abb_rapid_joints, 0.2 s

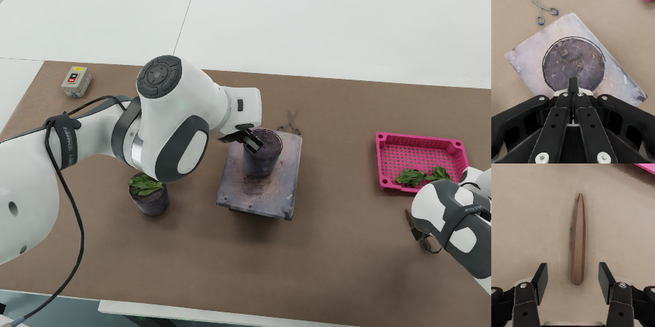R joints -31 -32 35 -165 34 141 -46, 358 -402 50, 11 5 -99, 37 -93 0, 56. L joints -19 -15 -23 -133 -16 149 16, 462 41 237, 36 -34 -87, -69 -73 0, 0. Camera -10 5 864, 54 6 -84, 9 -100 -1
T_ROB_R: MoveAbsJ [-31.3,-32.1,35.4,-165.1,33.8,140.5,-46.4], vmax, fine, tool0;
T_ROB_R: g_MoveTo 56.2;
T_ROB_L: MoveAbsJ [-18.6,-15.2,-23.4,-133.3,-16.2,149.4,15.8], vmax, fine, tool0;
T_ROB_L: g_MoveTo 0.0;

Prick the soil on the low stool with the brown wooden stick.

T_ROB_R: MoveAbsJ [-32.7,-28.5,37.3,-165.0,32.8,143.7,-44.3], vmax, fine, tool0;
T_ROB_R: g_MoveTo 56.5;
T_ROB_L: g_MoveTo 0.4;
